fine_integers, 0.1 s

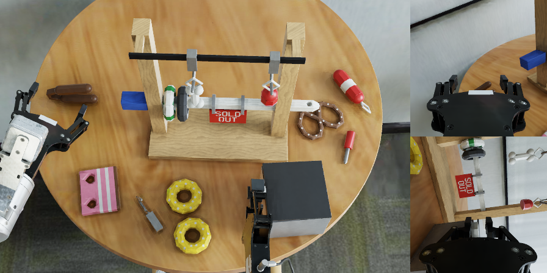R 457 -43 86, 100 1 -1, 1 -15 99, 20. L 586 251 114, 95 -24 -20, -29 -89 -34, 70. Camera 150 3 877, 45 3 -89, 2 -100 -2
45719,-4345,8601,13230,11529,13164,1982,58564,25051,11408,-22699,7048,-19458,6960

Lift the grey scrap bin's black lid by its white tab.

45843,-5626,11891,15899,9782,15311,1972,58564,25051,11409,-22699,7048,-19458,6960
